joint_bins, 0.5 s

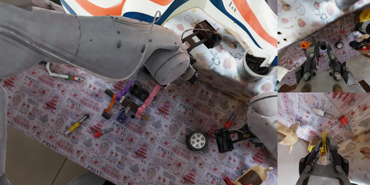R joints 19 -77 -61 -75 -50 -49 11, 442 -223 61, -4 -18 -98, 79 60 -15, 11. L joints -34 -71 44 -94 -51 19 -24, 487 40 227, 32 -28 -90, -43 -89 13, 19. Camera 202 52 1030, 20 11 -97, 46 -89 0

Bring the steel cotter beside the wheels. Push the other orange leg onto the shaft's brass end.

129 120 113 141 123 118 48 0 113 185 151 61 195 90 174 0
